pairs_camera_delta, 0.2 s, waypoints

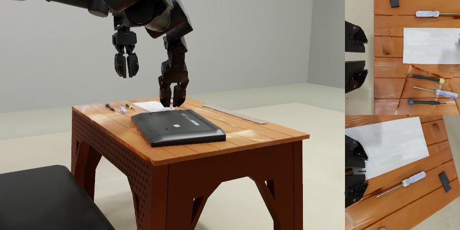R -3 -39 1371, -7 73 68, 99 -4 14, 11. L -174 -158 1541, 8 99 9, -88 11 -47, 14. Camera 284, -1 -98 -22

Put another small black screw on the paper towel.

R: position x=+1 y=-3 z=+0 rotation rx=+0.0 ry=-0.1 rz=-0.3 grip=+3 | L: position x=+0 y=+0 z=+0 rotation rx=+0.1 ry=+0.1 rz=+0.1 grip=+1
